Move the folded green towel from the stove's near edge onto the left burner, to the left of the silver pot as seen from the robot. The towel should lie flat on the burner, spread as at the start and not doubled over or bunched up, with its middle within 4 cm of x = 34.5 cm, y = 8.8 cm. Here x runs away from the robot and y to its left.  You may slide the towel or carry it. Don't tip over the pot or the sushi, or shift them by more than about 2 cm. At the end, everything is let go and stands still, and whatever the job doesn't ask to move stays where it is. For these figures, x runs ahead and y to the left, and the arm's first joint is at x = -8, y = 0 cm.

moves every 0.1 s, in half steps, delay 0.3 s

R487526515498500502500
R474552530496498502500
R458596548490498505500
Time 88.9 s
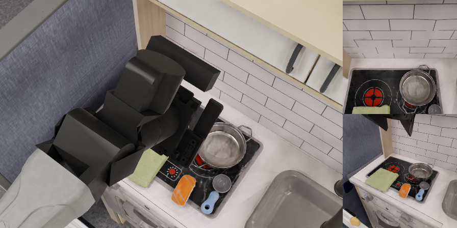C562 R499655325541569560582501442074

R448640552485502509500
R452670550479506512500
R460682549479508510500
R473668540485508507500
R481650534488508505500
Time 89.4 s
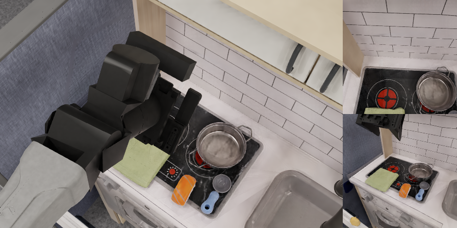C562 R490667334536571560585501448074

R492614523494508502500
R497588516496508500500
R498558504498508500500
R500544496496506500500
R497540488492504501500
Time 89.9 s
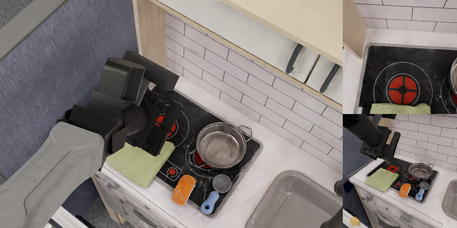C562 R485690341533577554585501447074

R496542480490504501500
R494546478488504503500
R494546476486504503500
R492542477486502503500
R495528484490502503500
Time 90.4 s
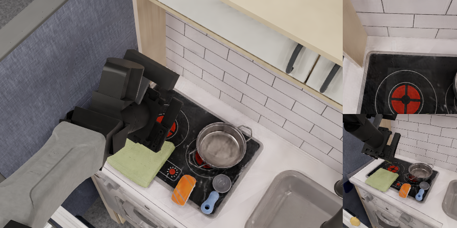C562 R486691344536574557584502446074

R497512490
R500502496
hold
hold
R502518498
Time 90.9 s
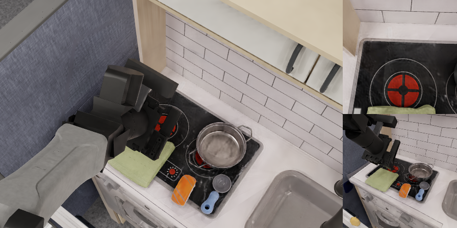C562 R485696341535577553583500445074

R504534500
R506546500
R506546504
R507530511506498498500
R507518517510498497500
R512506523510498497500
R512508519
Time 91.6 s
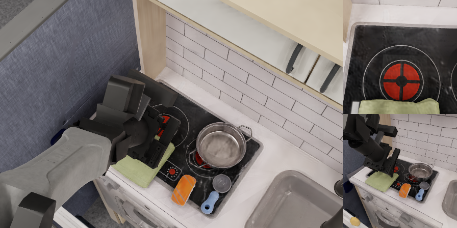C562 R484705339534580549583499445074

R518508529
R525508536500500500500
R536506551
R545508559498502502500
R547508560
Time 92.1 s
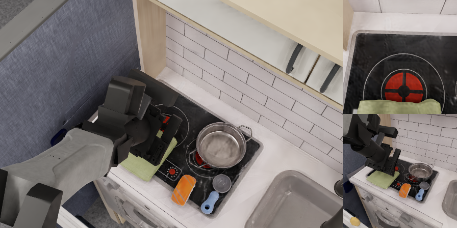C562 R487705344536577553583500444074

R547510558
R540510549494500504500
R533510539492498505500
R522512522490498505500
R513512511490498505500
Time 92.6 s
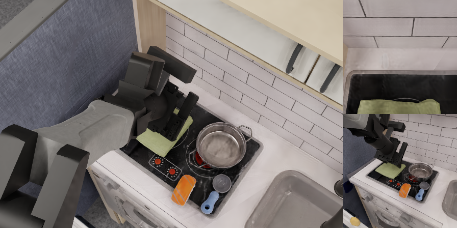C562 R496705358539575554581500441074

R506506500491496507500
R504500494493496507500
R502488494492496505500
R504476494492496505500
R501454492494496504500
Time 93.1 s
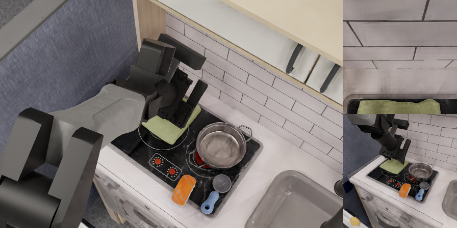C562 R499705362539575553581499441074

R499434492496496504500
R488412479
R477390468
R464378453508496499500
R453386440510496499500
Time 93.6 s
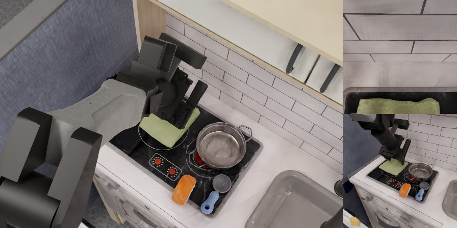C562 R498704359537579548581498441074

R455422435
R455456439
R473480458494500504500
R484490471494500502500
R492488481
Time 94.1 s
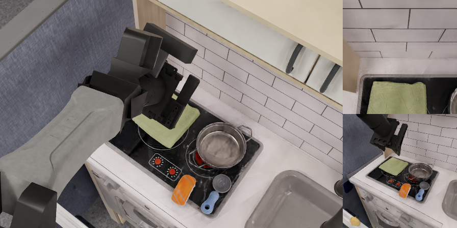C562 R492685351538576553581500442074

R495484484
R495484488
R495484488
R495484492
R498486494
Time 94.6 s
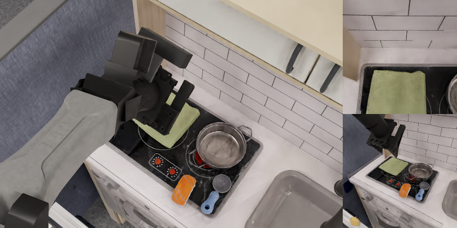C562 R490686348537578550581499442074

R498492498
hold
hold
hold
hold
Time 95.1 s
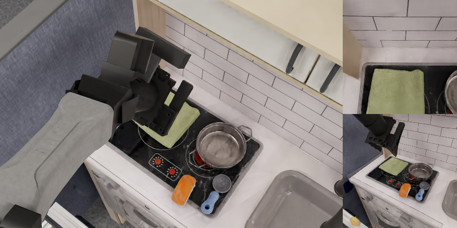C562 R490684347537578551581499442074

hold
hold
hold
hold
hold
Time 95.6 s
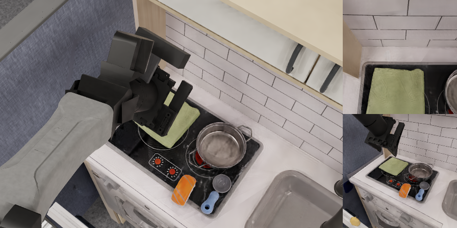C562 R490684347537578551581499442074

hold
hold
hold
hold
hold
